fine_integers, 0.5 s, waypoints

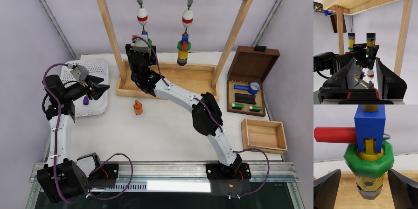R 487 79 294, 100 -9 1, -9 -100 -2, 77. L 307 244 287, 64 -76 -9, 76 65 1, 45. Camera -180 3 948, 50 2 -87, 0 -100 -2
48710,7907,29410,21760,-1167,21905,7710,30732,24364,28655,7186,15417,-6495,4477

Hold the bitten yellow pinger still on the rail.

48863,7844,29032,21838,-1073,21693,7780,30724,24372,28677,7200,15405,-6506,4468
